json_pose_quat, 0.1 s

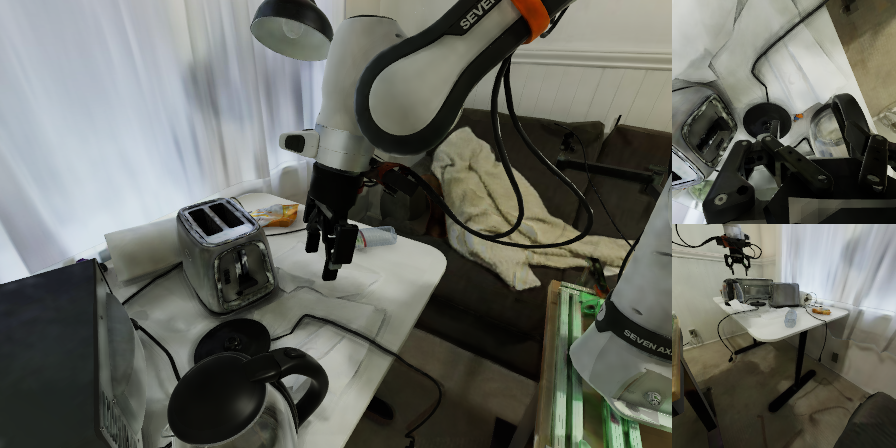R 466 213 226, 10 20 -98, -81 58 3, 80. Camera 223 560 552, 45 -73 -51, -85 -52 0
{"arm": {"position": [0.466, 0.213, 0.226], "rotation": [0.090, -0.453, 0.885, 0.065], "gripper": 0.080}}

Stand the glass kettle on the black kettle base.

{"arm": {"position": [0.447, 0.242, 0.226], "rotation": [0.115, -0.490, 0.861, 0.072]}}
